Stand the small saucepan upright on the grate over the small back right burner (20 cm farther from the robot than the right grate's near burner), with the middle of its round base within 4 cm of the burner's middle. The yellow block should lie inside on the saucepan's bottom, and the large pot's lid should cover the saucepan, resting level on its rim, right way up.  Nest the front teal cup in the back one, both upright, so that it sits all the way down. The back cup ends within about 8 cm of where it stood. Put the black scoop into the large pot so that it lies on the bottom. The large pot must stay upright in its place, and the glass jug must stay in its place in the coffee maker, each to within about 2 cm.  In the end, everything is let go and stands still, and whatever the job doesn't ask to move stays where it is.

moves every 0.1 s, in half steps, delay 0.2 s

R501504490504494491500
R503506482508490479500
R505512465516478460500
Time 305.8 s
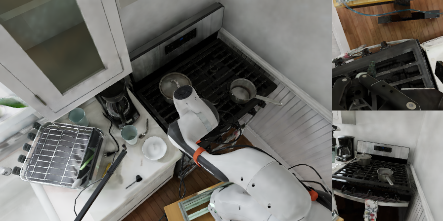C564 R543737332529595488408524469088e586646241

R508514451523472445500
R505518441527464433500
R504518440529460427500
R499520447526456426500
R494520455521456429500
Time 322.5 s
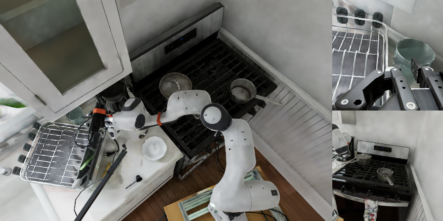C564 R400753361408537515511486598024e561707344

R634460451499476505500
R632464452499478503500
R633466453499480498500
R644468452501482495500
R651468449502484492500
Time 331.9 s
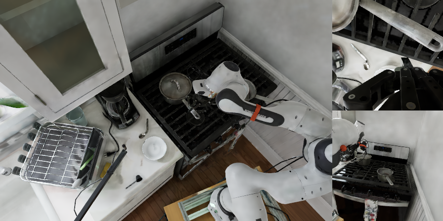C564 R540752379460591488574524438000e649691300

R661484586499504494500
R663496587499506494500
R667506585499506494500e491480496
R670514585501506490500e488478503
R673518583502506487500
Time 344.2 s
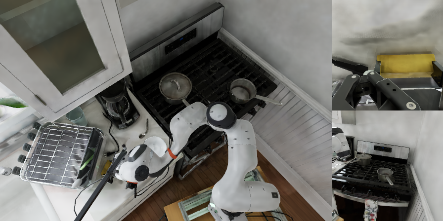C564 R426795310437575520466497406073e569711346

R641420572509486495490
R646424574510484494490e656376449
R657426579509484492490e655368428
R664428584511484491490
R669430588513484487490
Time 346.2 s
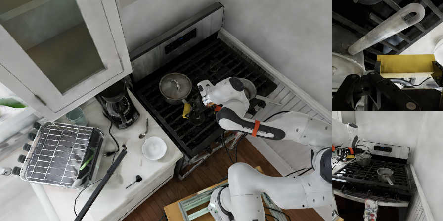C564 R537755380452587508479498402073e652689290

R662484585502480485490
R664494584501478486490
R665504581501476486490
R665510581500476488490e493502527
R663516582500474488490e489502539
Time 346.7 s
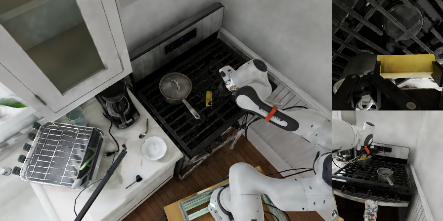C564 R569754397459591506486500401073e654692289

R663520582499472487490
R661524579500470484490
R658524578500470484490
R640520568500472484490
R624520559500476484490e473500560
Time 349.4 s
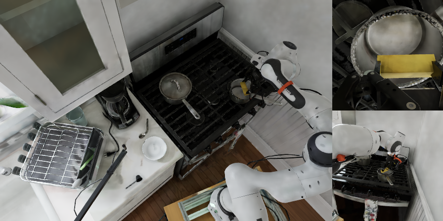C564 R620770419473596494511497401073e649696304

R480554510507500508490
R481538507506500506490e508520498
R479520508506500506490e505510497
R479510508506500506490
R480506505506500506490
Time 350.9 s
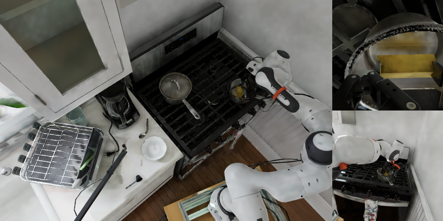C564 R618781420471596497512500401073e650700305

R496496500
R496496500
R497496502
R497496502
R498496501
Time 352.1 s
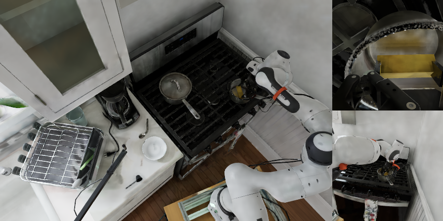C564 R618781420470595497511500401073e651700304

R502448499500498500508
R507414491502494496500
R514390485505490492500
R529398466513478483493
R539416449522468475493
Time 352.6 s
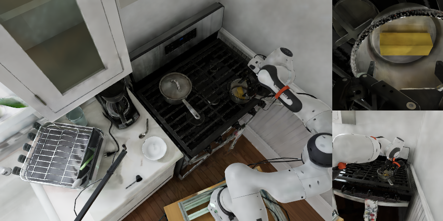C564 R617771421468595499511503401088e651698301

R553448422531458470460e513428378
R566476405541452467460e522442345
R566500407542452468462
R560514413539454472473
R540520434531464477483
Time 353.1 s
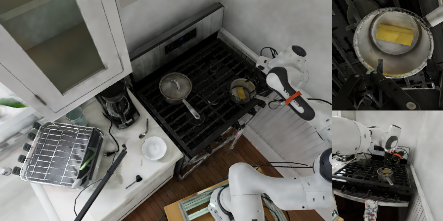C564 R625758411478597513532520408058e654691285

R522516459525470483492
R505512481516480488500
R496506498511486491500
R495504503508490493500
R499502505506492494500
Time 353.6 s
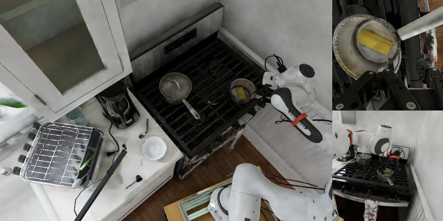C564 R631760402483596523547528416040e656690268

R501502506504492495500
R503504505504492495500
R503504505504494495500
R502504503
R501504502
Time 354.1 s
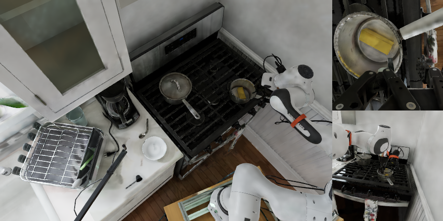C564 R631760402484596524550529418040e656691268

R502504499
R502504499
R502504499
hold
hold
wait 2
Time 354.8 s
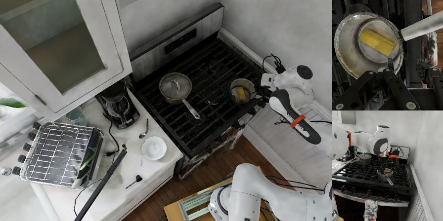C564 R631760403485596525551529419040e656691268

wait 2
R496520505
R494542510
R489566516498502501500
R483582522
R480576526498504501500
R480566526499506503500
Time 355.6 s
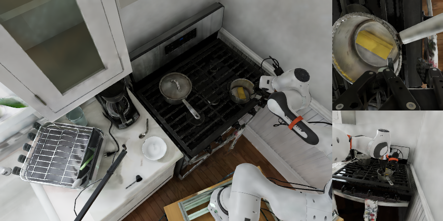C564 R631768403485596525552529419040e657692269

R486546523499508503500
R491528520498508501500e498504524
R496512516500508500500e497498518
R501504513499508498500
R503500512499506498500
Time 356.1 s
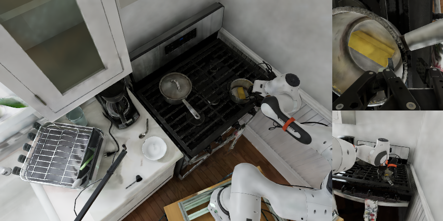C564 R628778405484595525551530419040e658696273

R503498510499506498500
R503500510497506499460
R503500510497506499460
R503500510497506499463
R502500508499504498473
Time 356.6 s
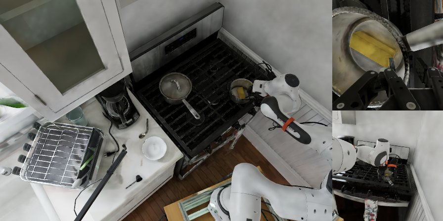C564 R627778406484595526550530419027e658696273

R505478504498502497483
R504456502499502498491
R504446500499500498491
R504438500499500498491
R502442499
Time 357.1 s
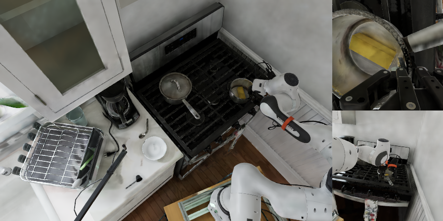C564 R628778407485596525549529418010e658695274

R501452497
R500460496
R500466496
R502470496
R503480498
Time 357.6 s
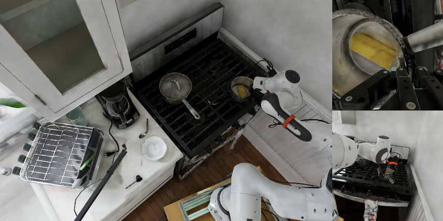C564 R627773407485596525549529418010e657694274

R503490498
hold
hold
hold
hold
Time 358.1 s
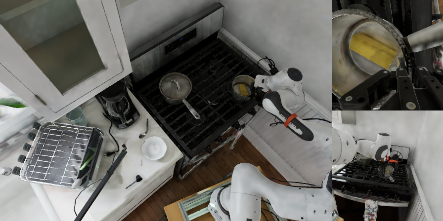C564 R628770407485596525548529417010e657692274

hold
hold
hold
hold
hold
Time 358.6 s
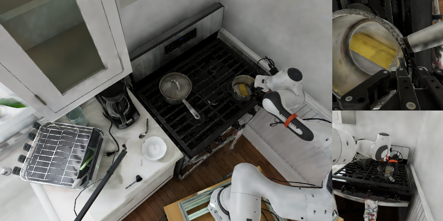C564 R628770407485596525549529418010e656692276

hold
R484500524501506502491
R468496544501514502491
R441488589501526502491
R418482628500536500491
R403478658501544497491
R401474673501550495491e414454677
R404474678502554492491e394454677
R413474678503556489491
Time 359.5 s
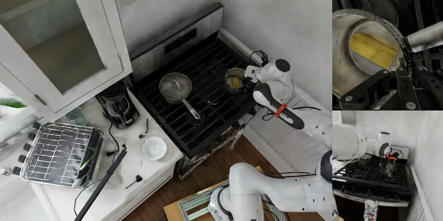C564 R612768425486596526533529410010e651691293

R418478675501560490491
R419486672502562492491
R432506652502558492491
R445526631500554493491e367528621
R470544595499542491491e399530588
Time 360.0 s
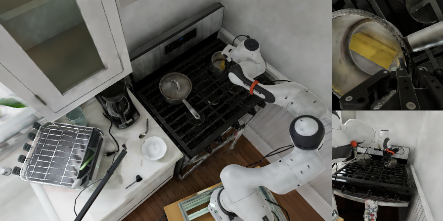C564 R590767454495596529503529404010e633690321

R490554564499532494491
R506548538499522494491
R514542524500516496491
R518536515500512496491
R514530512501510495491
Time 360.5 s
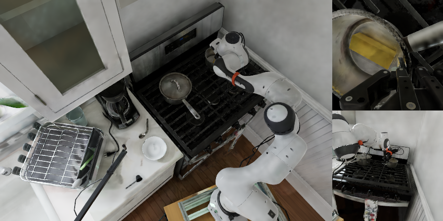C564 R584774465501596528489528405010e619694334

R510522513501508495491
R507516512503506493491
R506512515503506493491
R506510515503506493491
R506510515503506493491
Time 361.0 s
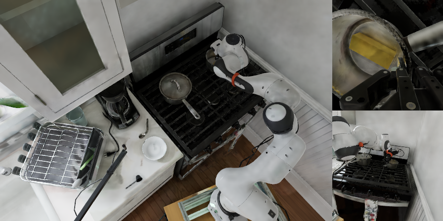C564 R585777465501596527487527405010e619696335

R505512513503506493491
R504510511503506493491
R503508510
R503504505
R504500502
R504500500
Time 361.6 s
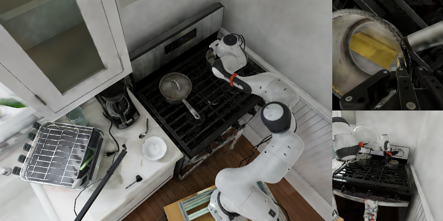C564 R585778467505596528485529405010e617696336

hold
hold
hold
hold
R499500498501498502527
R499500498501498502527
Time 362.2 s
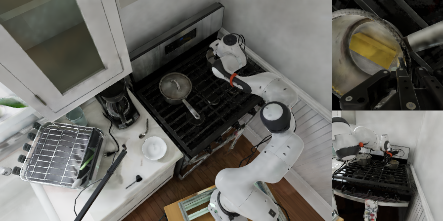C564 R586778467505596528485529405010e617696336

R498478489500500500525
R496460474496500500516
R478432451495506503506
R461412428491514505500
R427410397487528513500
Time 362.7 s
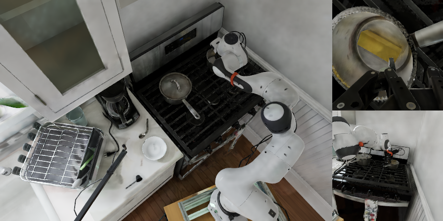C564 R585771469504595532484532407036e617693334

R403418376484540516500
R385434361482546520500e484390438
R379450356482550520500e478392436
R380464353483550522509
R381472355486552523509
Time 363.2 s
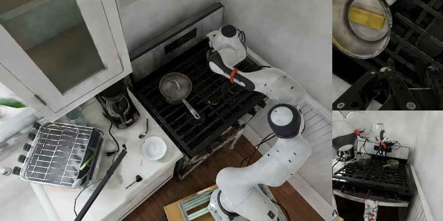C564 R565752456496596529459525412036e617681327

R383478355488552526507
R386484356489554525500
R392486357492554526500e466406411
R396488361494554522500e454404407
R418494374494550517500
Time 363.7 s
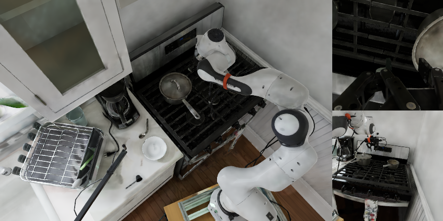C564 R537742436485595528430510429046e613668318

R436498389496546512500
R462506413494536506500
R482512434495528503500
R499518456496518500500
R510520471495512499500
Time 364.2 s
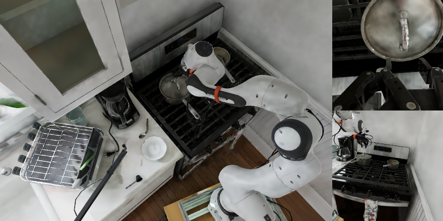C564 R521737420481593533414500448046e608657308

R514520477495506499500
R514518480495504499500
R511516479495504499500
R508516479495504499500
R506512483
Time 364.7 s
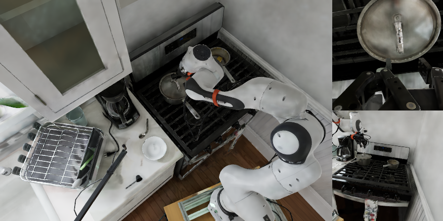C564 R521738418481593533412500452046e606655305

R506508490
R504502495
hold
hold
hold
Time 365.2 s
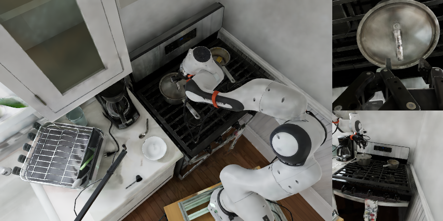C564 R522740416483593532412500453046e605654304

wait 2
R492522510500494500500
R487544517500490500500
R479570527500484500500
R477588535500478500500
R473586537500476500500
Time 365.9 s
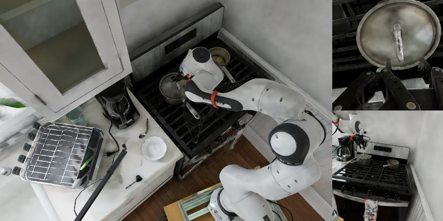C564 R521743417483593532412500452046e604655306

R473580537498476501500
R476562533499480503500
R478548529499482503500
R483532522498486501500
R485522518500490500500
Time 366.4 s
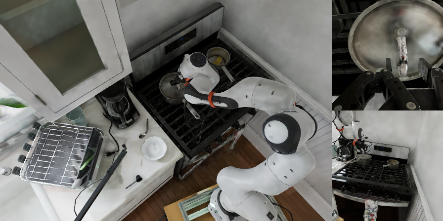C564 R519755421480593530417500445046e604660313

R488516514500490500500
R489516513499492498500
R491516512499492498460
R491518512499492498460
R493518509499494498460
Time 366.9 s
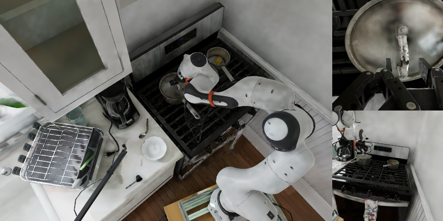C564 R518756422479593530418500443042e605662316

R497514507497496499468
R503482505497498499478
R506452506499500498487
R525430522500506500487e497478476
R541412538501512502487
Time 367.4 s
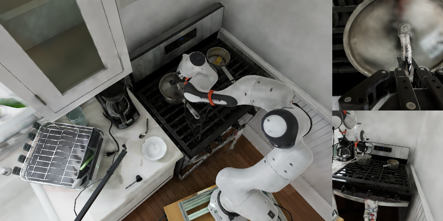C564 R518757424479593529420500441013e605664318

R579420567500522500490
R606434588501528497490
R622456599501534497490
R627470608500538500490
R624484606499540503490
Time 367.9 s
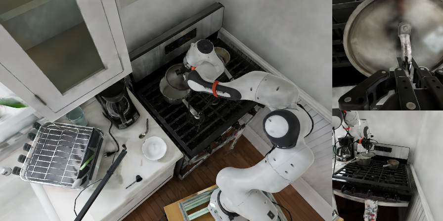C564 R532748437483593531413501451013e606665319

R616490605500542504490e488524530
R598492591500538504490e486524532
R584490578500536504490
R558484558500528504490
R540478544500524504490
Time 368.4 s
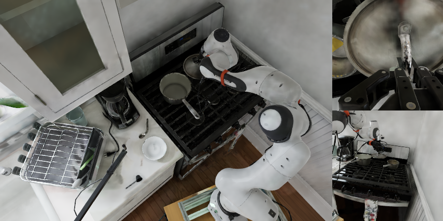C564 R557750455492594534405502470013e607669323

R518474526501518506490
R505474516501512506490
R497472507500510504490
R495474503500508504490
R497474502502508503490
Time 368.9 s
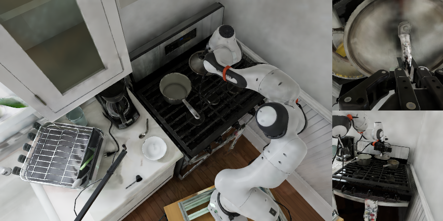C564 R563751461493594534403501477013e606672326

R497474502502508503490
R497476499501506502490
R498480497
R499486494
R502492492
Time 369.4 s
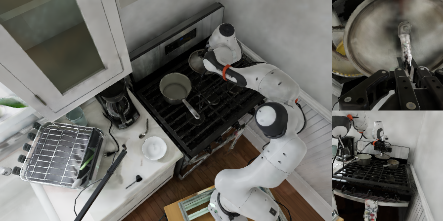C564 R562748462492593535402499479013e606672327

R503496493
R503500493
R501504495
R501504495
R500504496
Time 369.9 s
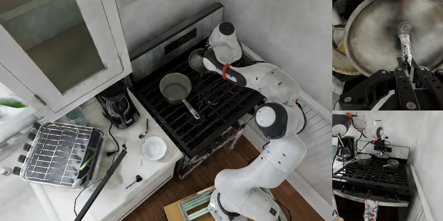C564 R562747461493593535402500480013e605672326

R501504497
R501504497
hold
hold
hold
R503498501
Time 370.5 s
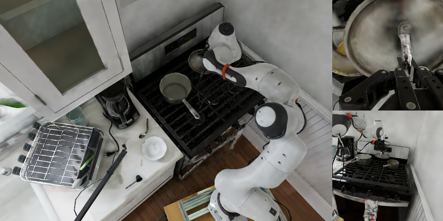C564 R562748461493594535402500480013e605672326

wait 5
R517504518
R537506534
R566512561
R585516584
R595524601
R596532610498496504490
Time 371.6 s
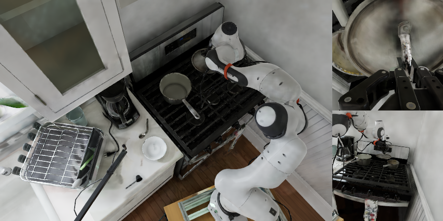C564 R570747464495593536402502482013e606674328

R581544605496496505490
R567552597496494505490
R542566575496494505490
R524576556496496505490
R510572536498496504490
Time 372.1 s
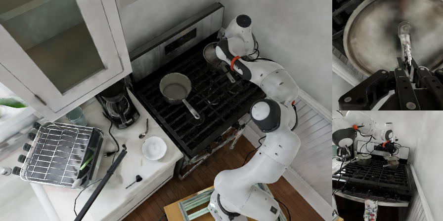C564 R587750479495593536402502482013e607685335

R504562523
R504548519
R504540519
R504532519
R504530519
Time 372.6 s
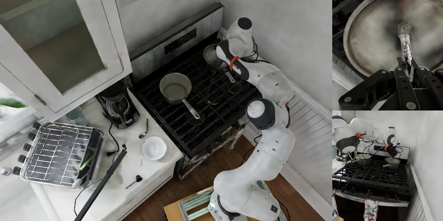C564 R588758481492593535402499482013e606692339

R506528518
R506526518
R506526518
R505522516
R504514514
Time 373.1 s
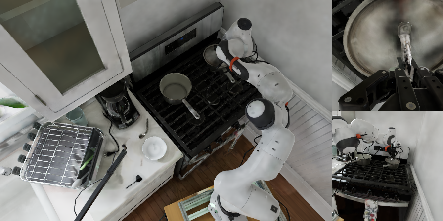C564 R588760482493593535402499481013e606694340

R504504511
R505502504
R503502498
R501502495
R500502493
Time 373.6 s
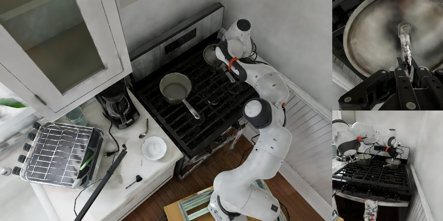C564 R588761484492593536402500480013e605697341

R500502493
R500502493
R500502493
R500502493
R500502493
R500502493
R500502493497500499523
R500500493497500499523
R500474484497498499522
R496442481500498500513
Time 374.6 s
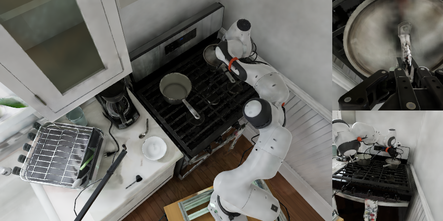C564 R588762483493593535402500480023e605696341

R476420456498490501500
R456410431497480502500
R422424393494466501500
R396444364491454501500
R380464341488448500500
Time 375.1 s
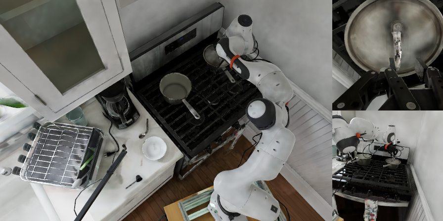C564 R584751478490594534404500473036e607689337

R374474331488444500500
R375484325488444500500e513394408
R379490325491446501500e504400409
R385498326494448501500
R388504332497450502500
